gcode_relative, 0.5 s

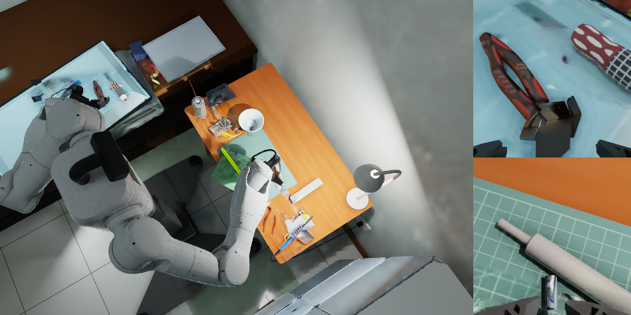R 503 -126 37, 45 14 -88, 29 -96 0, 16. L 12 502 90, 39 46 -80, 77 -64 0, 46. Camera 193 -372 1393, 15 26 -95, 86 -51 0

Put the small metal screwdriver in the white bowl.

T1 G91 G1 X7.2 Y3.5 Z-4.6 A0.0 B0.0 C0.0 S17.0
T2 G91 G1 X0.0 Y0.0 Z0.0 A0.0 B0.0 C0.0 S46.0
